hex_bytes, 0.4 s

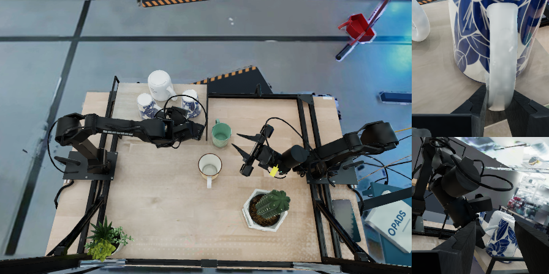R 108 757 317, -89 -20 42, 46 -36 81, 34. L -80 870 455, 27 62 74, 94 0 -34, 13. Camera 1037, 0 92 40, 100 0 0

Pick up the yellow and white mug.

71778188490B56E8A891D7FB7FE8057F78137F0924
